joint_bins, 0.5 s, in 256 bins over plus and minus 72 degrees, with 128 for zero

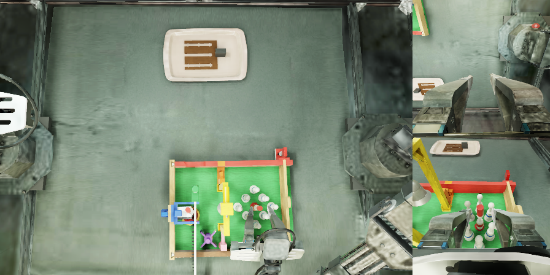R joints 45 35 1 -39 103 143, -141 -141 80, 87 0 -48, 1 -100 2, 33. L joints -3 -31 8 0 112 87, 0 293 339, 1 1 -100, 0 100 1, 24. Camera -116 -4 858, 18 -2 -98, 0 -100 2

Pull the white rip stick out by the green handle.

129 124 122 128 135 125 169 128 128 128 128 128 128 119
